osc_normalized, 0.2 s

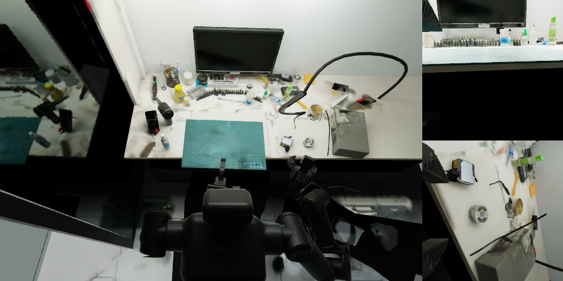R 403 -418 104, 74 -36 -57, -44 -90 0, 83. L 444 -16 -20, 97 -12 -22, -22 4 -98, 108. Camera -98 38 1277, 46 1 -89, 2 -100 0

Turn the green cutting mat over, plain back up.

[0.000, 0.000, 0.000, 0.000, 0.000, 0.000, -0.55, -0.019, -0.020, 0.113, -0.029, -0.248, 0.116, -0.27]
